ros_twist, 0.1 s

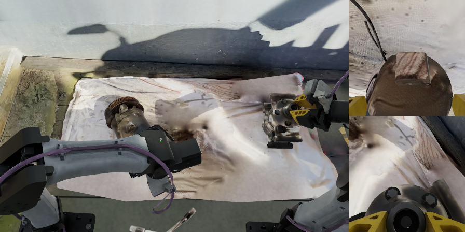R 317 -336 161, 39 73 -56, 91 -40 12, 30. L 186 75 87, 44 25 -86, -49 87 1, 68. Camera -89 -17 822, 48 2 -88, 5 -100 0

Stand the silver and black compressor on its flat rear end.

right_twist: {linear: {x: 0.000, y: 0.000, z: 0.000}, angular: {x: 0.00, y: 0.00, z: 0.00}}
right_gripper: {position: 0.000}
left_twist: {linear: {x: 0.000, y: 0.000, z: 0.000}, angular: {x: 0.00, y: 0.00, z: 0.00}}
left_gripper: {position: 0.068}
